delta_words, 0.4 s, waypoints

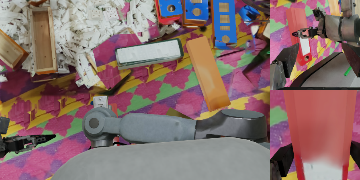R -94 1170 109, -1 100 0, 100 1 8, 78. L -245 942 83, 76 59 28, 63 -77 -7, 68. Camera 1201, 0 97 22, 100 0 0

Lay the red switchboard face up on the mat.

R right 1 down 7 near 1 tipaway 0 close 41 L right 0 tipaway 0 open 2
